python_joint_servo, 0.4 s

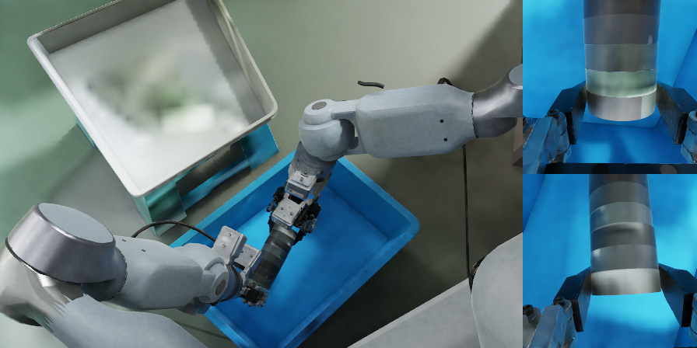R joints -14 66 -61 72 3 -4 -56, 325 37 84, -28 41 -87, 84 55 -1, 52. L joints 157 64 -50 -98 -101 7 -1, 254 144 81, -13 -27 -96, -80 -54 26, 52. Camera 113 201 1380, 26 -14 -96, -47 -88 0
right.servo_j([-0.248, 1.156, -1.059, 1.250, 0.046, -0.074, -0.969])
right.gripper.move(0.052)
left.servo_j([2.741, 1.117, -0.879, -1.714, -1.759, 0.126, -0.012])
left.gripper.move(0.052)

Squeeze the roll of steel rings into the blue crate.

right.servo_j([-0.303, 1.238, -1.067, 1.089, 0.032, 0.026, -0.932])
right.gripper.move(0.012)
left.servo_j([2.865, 1.160, -0.909, -1.569, -1.745, 0.076, 0.017])
left.gripper.move(0.011)
